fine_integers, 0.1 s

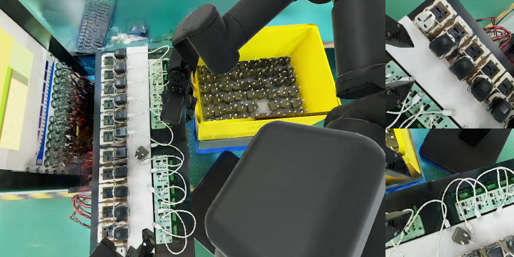R 346 -89 165, -8 23 -97, 88 48 4, 55. L 177 286 115, 32 2 -95, 4 -100 0, 56. Camera 164 40 817, 17 -20 -97, -76 -65 0
34639,-8918,16494,-14994,-25313,-2299,5459,17672,28607,11488,-30879,-637,-5076,5558

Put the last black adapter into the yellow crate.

36338,-2795,15059,-17506,-24005,-2516,5483,17697,28636,11495,-30887,-636,-5070,5643
